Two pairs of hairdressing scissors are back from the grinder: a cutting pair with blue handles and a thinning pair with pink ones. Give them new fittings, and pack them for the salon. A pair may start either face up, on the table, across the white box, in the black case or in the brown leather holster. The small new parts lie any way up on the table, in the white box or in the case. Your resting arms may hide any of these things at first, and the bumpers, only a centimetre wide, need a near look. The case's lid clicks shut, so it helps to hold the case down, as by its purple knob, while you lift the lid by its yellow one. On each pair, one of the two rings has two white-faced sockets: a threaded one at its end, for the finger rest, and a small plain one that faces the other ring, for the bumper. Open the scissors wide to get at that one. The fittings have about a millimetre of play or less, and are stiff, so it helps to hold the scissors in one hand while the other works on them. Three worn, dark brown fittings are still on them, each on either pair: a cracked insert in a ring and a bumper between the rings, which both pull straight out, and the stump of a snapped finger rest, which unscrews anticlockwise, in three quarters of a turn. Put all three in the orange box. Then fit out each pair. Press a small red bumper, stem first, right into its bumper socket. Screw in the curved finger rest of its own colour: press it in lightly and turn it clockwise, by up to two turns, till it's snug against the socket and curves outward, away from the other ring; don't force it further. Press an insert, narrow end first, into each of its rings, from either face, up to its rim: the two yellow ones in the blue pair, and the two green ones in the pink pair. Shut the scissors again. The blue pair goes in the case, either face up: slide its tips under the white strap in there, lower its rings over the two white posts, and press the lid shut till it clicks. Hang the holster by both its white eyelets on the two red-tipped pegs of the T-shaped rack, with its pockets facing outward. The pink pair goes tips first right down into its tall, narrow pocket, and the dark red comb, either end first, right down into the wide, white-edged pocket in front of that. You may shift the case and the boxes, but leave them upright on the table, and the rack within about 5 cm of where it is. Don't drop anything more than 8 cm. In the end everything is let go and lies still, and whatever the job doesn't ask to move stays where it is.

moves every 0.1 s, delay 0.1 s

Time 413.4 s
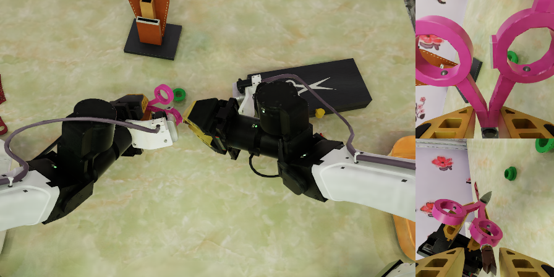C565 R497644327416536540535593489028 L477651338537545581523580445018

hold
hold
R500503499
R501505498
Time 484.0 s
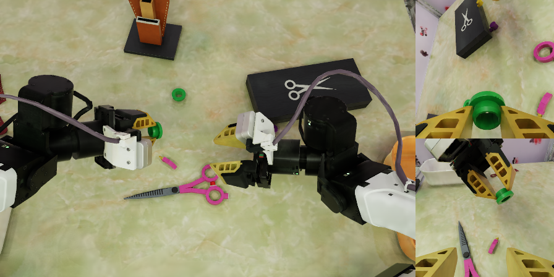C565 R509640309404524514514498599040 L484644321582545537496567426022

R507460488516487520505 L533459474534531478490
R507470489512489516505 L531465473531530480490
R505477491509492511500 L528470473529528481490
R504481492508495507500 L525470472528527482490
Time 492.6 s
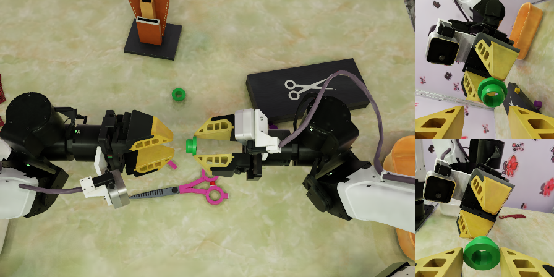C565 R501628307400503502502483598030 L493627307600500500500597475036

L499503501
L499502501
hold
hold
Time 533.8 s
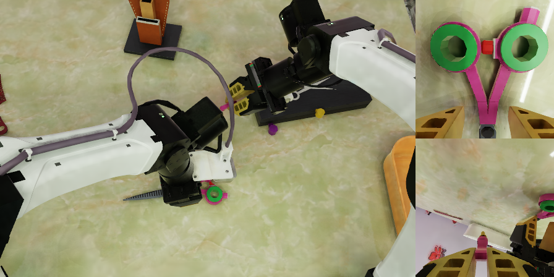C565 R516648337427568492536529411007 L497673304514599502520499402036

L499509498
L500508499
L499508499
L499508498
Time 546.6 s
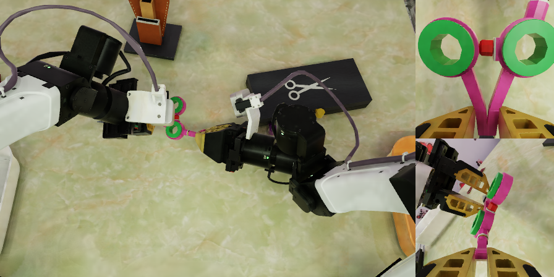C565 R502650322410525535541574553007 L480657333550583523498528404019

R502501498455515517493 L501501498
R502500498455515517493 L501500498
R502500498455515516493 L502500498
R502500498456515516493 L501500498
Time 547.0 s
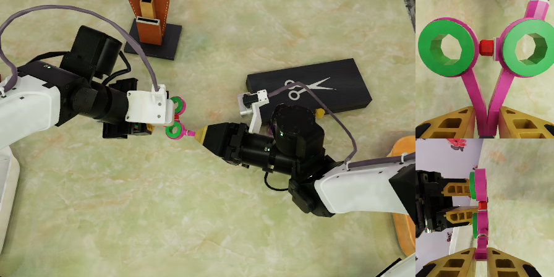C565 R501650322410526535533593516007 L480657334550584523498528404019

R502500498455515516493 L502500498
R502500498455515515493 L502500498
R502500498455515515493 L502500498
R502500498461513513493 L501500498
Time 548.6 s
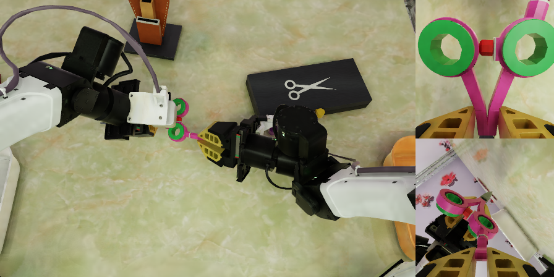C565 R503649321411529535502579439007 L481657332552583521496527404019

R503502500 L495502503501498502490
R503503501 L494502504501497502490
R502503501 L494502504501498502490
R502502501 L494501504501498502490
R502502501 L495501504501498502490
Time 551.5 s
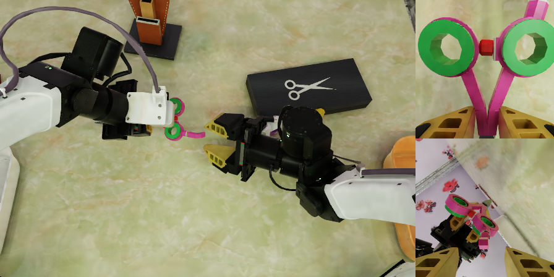C565 R506651322414531539501579439038 L479658333547585524498528404018

R492496494501496502500 L511496495499503495490
R493496494501496502500 L511496496499503495490
R493496495501496502500 L510496496499503495490
R494496496507495499500 L507496498500502496490
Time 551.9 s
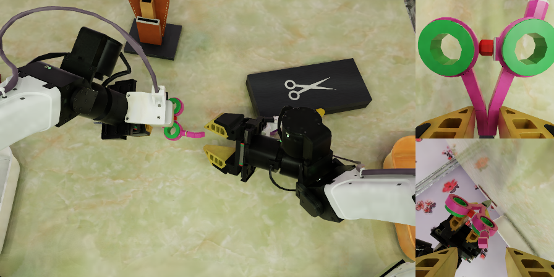C565 R505651322413531539501579439039 L479658333548585523498527404018

R496496498513494497500 L506497499500502497490
R496497499525491492500 L504498500
R497497500534488489500 L503498500
R496497500541486487500 L502499501
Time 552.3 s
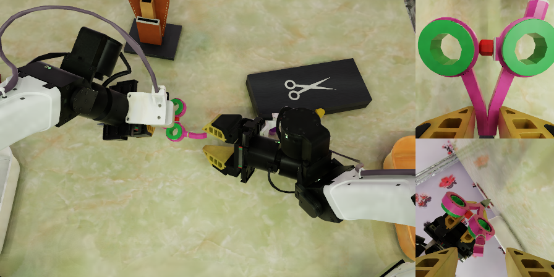C565 R505651322413531539508586449039 L480658332550584521498526403018

R496495500545485486500 L501499501
R497493500547484486500 L501499502
R497493500549484485500 L501499502
R497494500549484485500 L501499502
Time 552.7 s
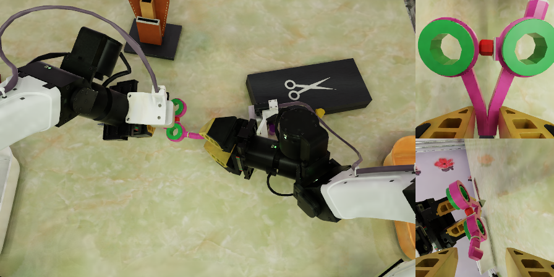C565 R504651322413530539527595487039 L480658332551584521498526403018

R498494500549484485500
R498494500549484485500
R498494500549484485500
R498494501549484484500
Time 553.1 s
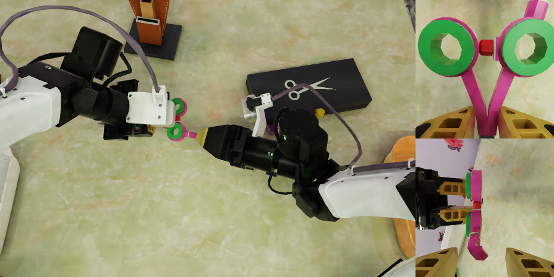C565 R503652321411527538541583537039 L480657333551583522498527404018

R498494501549484484500
R498493502549484484500
R499493502548484484500
R498493503548484484500
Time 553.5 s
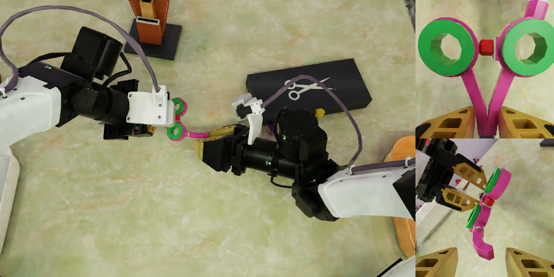C565 R503652321411527536545556570039 L480657333551583522498527404018

R498493504548485484500
R498493504548485484500
R498493505547485484500
R498494504546485483500
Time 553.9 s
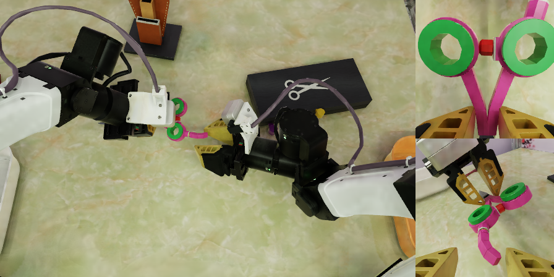C565 R503651321410525534537506593039 L480657333551583522497527404018

R498495504546485483500
R498496503545485482500
R498495502545485482500
R498495502545485482500
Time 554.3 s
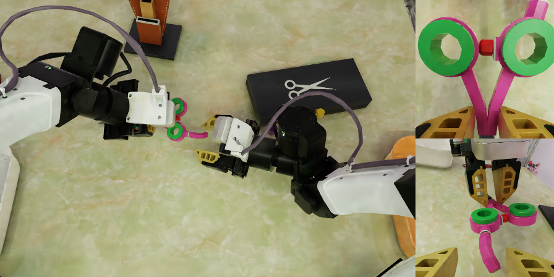C565 R503652321410526533524466591039 L480657333551583522497527404018

R498493502545485482500
R499492502540487485500
R499490503534489488500
R499489503523493493500
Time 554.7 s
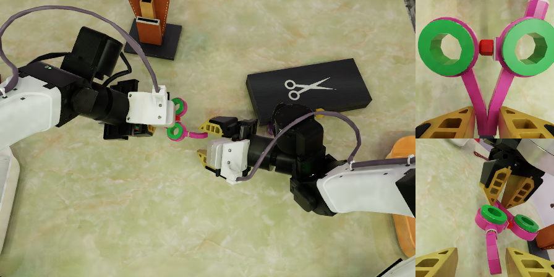C565 R503653321410529532503431572039 L480657333551583522497527404018

R499489503514496496500
R498488503508498499500
R498488504505499500500
R498488504503499501500
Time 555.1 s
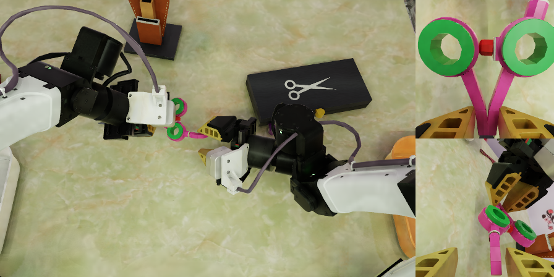C565 R503653321410530532496422562039 L480657333551583522497527404018

R498488504
R499490503
R500494501
hold
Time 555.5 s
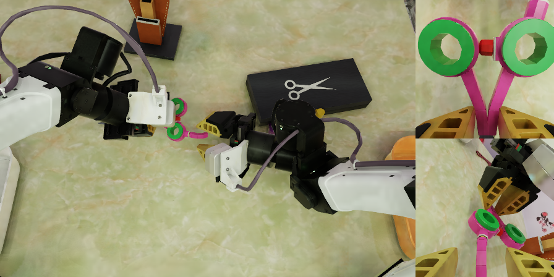C565 R502650322410528532496420560039 L480657333551583522497527404018

hold
hold
hold
hold
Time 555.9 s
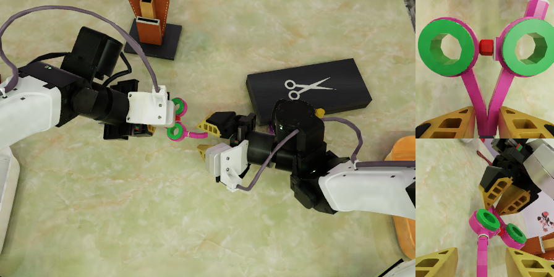C565 R502650322410529532496420560039 L480657333551583522497527404018

R497499500
R495499501
R495500501
R497502501
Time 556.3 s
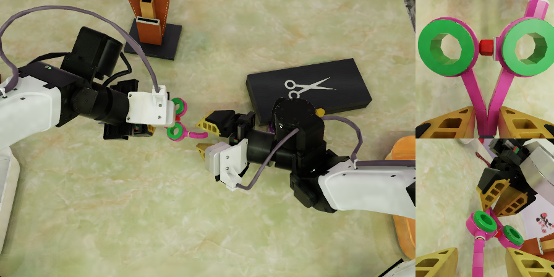C565 R502649322409528532496420560039 L480657333551583522497527404018

R498504499
R498505499
R498505499
R498505499
R499505500
R500505501
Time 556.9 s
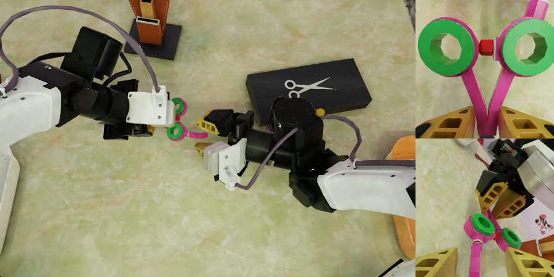C565 R501649322409528531496420559039 L480657333551583522497527404018

R501504502
R501502501
hold
hold
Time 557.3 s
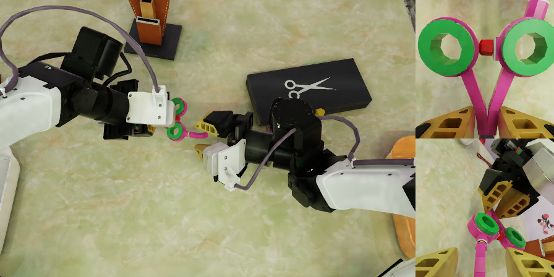C565 R501650322409528531495420560039 L480657333551583522497527404018

hold
R500500502500501500460
R500500501500501500460
R500500501500501500483
R500499501500501500493
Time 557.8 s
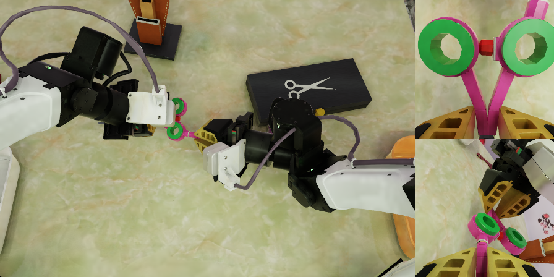C565 R501650322409529531496421561007 L480657333551583522497527404018

R500499501501501500493
R500499501501501500493
hold
hold
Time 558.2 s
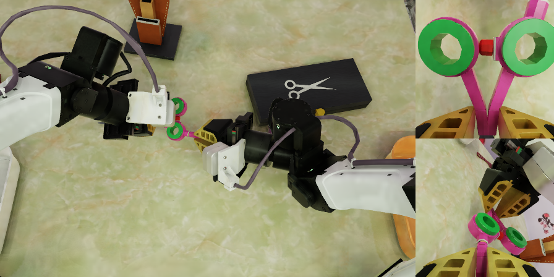C565 R501650322409529531496421561007 L480657333551583522497527404018

hold
hold
R500499500494502503493
R500499500489504505493
R500499500478507509493
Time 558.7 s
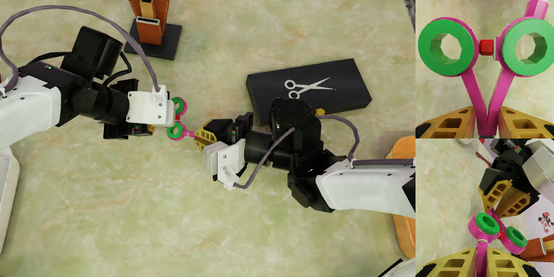C565 R501650322410529532497422563007 L480657333550583522498527404018

R500499500470509512493
R500499500464511514493
R500499500461512515493
R500499500459513516493
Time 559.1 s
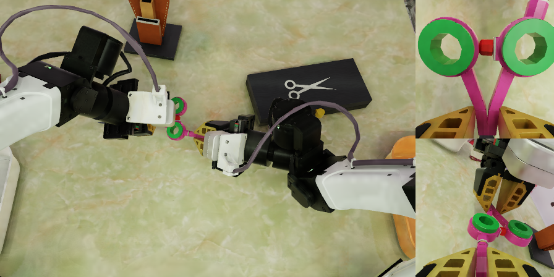C565 R501650322410528532511442581007 L480657333550583522498527404018

R500500500458513517493
R500500500458513517493
R500499500458513517493
R500500500458513517493
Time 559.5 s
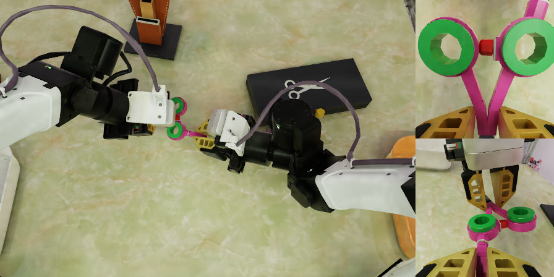C565 R501650322410528533530486594007 L480657333550583522498527404018

R500500500458514517493
R500500500458514517493
R500500500458514516493
R500500500458513517493
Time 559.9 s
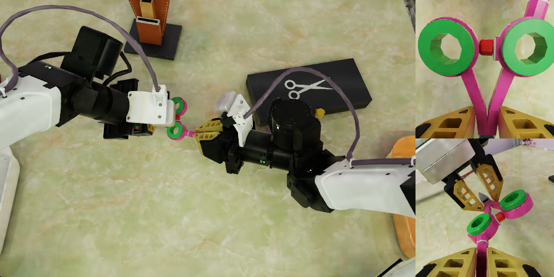C565 R501650322410528534542530586007 L480657333550583522498527404018

R500500500458513517493
R500500500458513516493
R500500500459513516493
R500500500459513516493
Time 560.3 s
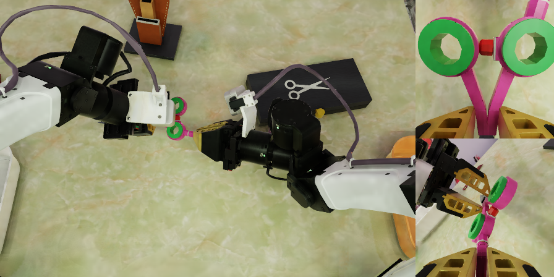C565 R501650323411529535545563563007 L480657333550583523498527404018

R499500500458513516493
R499500500464512514493
R499500500470510512493
R499500500481506508493
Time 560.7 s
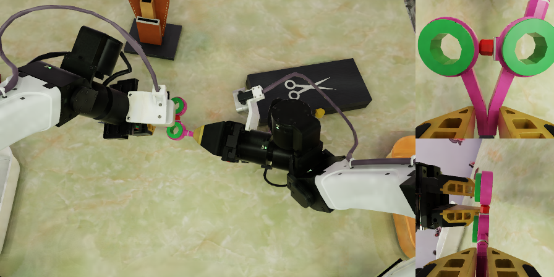C565 R501650323411530535539589524007 L480657333550583523498527404018

R499500500489504505493
R499500500495502502493
hold
R500500500499500501523
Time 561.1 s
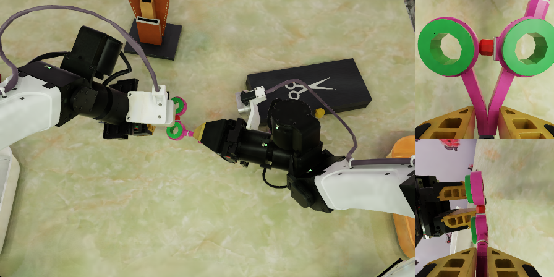C565 R501650323411530535537592515007 L480657333550583523497528404018

R500499500500500500523
R500500500501500500518
L498501500
L498502501
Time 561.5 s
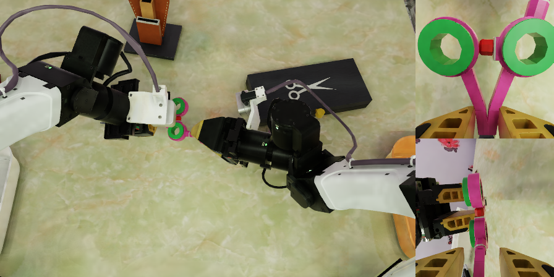C565 R501650323411530535536592514029 L481657333552583522497527404018

L497502501
R513497495 L497502501
R525493490 L498501501
R524493489 L498501501
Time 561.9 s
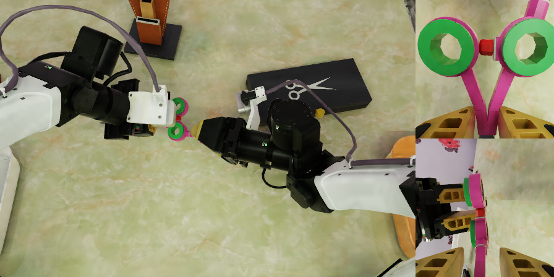C565 R502650323412530536537592514029 L481657333552583522497527404018

R516491491 L498501501
R505497491500496499500 L498501501
R503504490498495498500 L498501500
R503504490498496498500 L498501500
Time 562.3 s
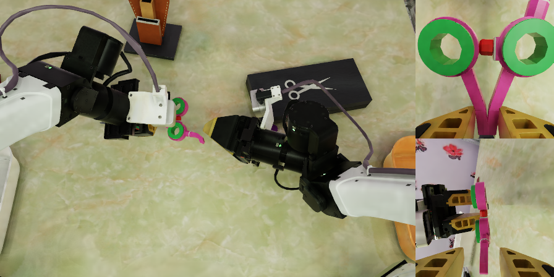C565 R506647323412528539536592515029 L481657333552583522497527404018

R503503490498496499500
R502502491498496499500
R502501494
R501500498
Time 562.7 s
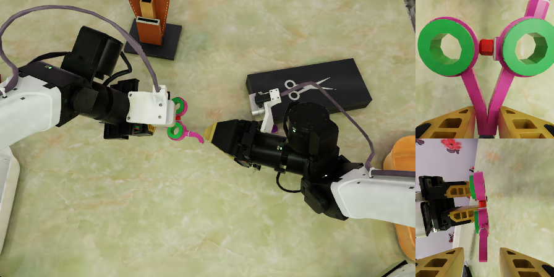C565 R506648321411529536536592515029 L481657333551583522497527404018

hold
hold
hold
R500499502
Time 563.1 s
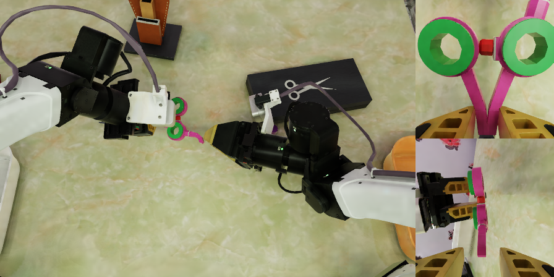C565 R507648320411530534537592514029 L481657333551583522497527404018

R500498501
R500498501
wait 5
R507498499 L499487508503495495490
R513495496 L498473517505490490490
R512497495 L498463532510483481490
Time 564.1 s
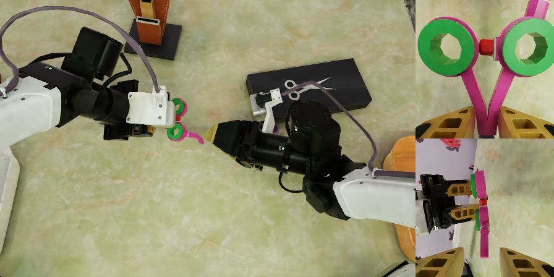C565 R508647321411529535536592515029 L480658333551583522498526404018

R506501493 L498453546516477473490
R501506494498498499500 L499446553519474468490
R501508494497498498500 L501441555520474466490
R500507495 L503433557522475466490
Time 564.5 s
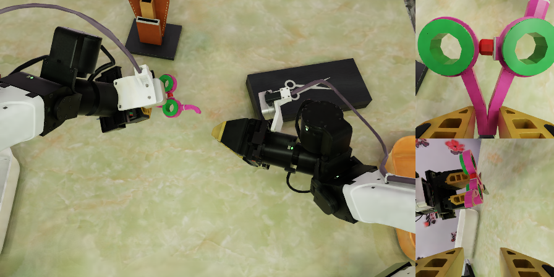C565 R510645320411528536536592516029 L477651343558569543529532410018

R500507496 L502426557524475465490
R500505497 L499421559525473465490
R500503498 L495419560526471465490
R500503498 L491416564527467463490
